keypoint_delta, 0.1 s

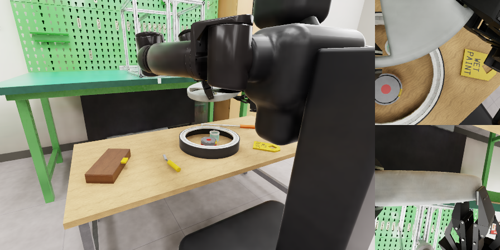R 247 173 1011, -78 1 63, -11 -99 -13, 36. L 115 180 956, 36 93 -1, -20 6 -98, 15. Camera 120, 0 33 94, 100 0 0

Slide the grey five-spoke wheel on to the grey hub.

R499500499497476497503524503 L499501500505498513499500487
